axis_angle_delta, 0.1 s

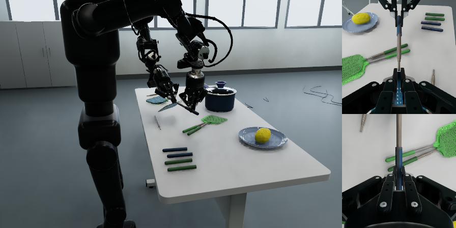R 378 -123 114, -1 25 -97, 95 31 7, 11. L 330 28 109, 29 -76 -59, -95 -31 -7, 8. Camera 69 -1220 509, 18 92 -35, 98 -19 0

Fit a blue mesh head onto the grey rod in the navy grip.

right rotation: -0.45 0.89 0.11 0.1; gripper: 0.0
left position: -0.1 -0.3 0.3; rotation: 0.08 0.17 -0.98 0.1; gripper: 0.0
